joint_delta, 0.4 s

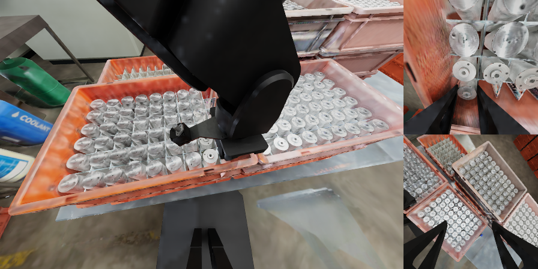R joints -134 55 96 -89 -113 20 86, 532 -253 527, 45 33 -83, 81 -55 22, 84. L joints 120 -1 -111 128 -47 -27 48, 315 -34 200, -10 -2 -99, 98 20 -11, 35. Torso joints 80. Base. Camera 218 25 444, 50 0 -87, 0 -100 0

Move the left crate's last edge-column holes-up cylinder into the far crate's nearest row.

R500500500500500500500501 L536481545487538529562483 B500500500
